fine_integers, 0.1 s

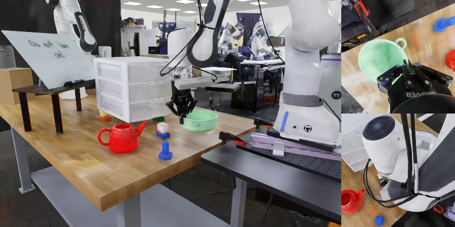R 343 220 81, -3 -6 -100, 33 94 -7, 8. Camera -297 891 367, 70 -66 -27, -69 -73 0
34278,21994,8087,-5190,-30791,1038,799

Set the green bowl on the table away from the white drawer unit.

34319,22402,5576,-5268,-30826,1054,0
